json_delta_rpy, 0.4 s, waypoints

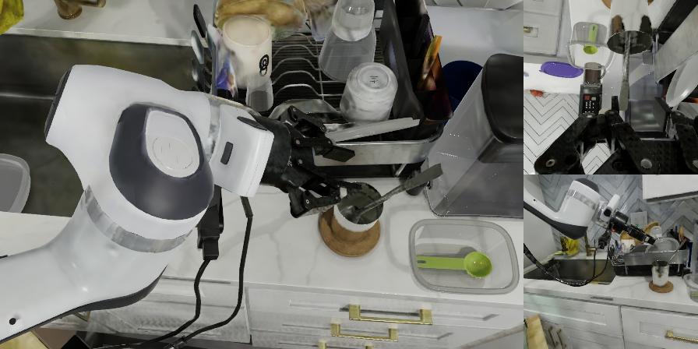R 588 -176 447, 59 -59 -54, 71 71 0, 45. Camera 313 -261 963, 35 29 -89, 64 -77 1

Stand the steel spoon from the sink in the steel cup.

{"done": true}
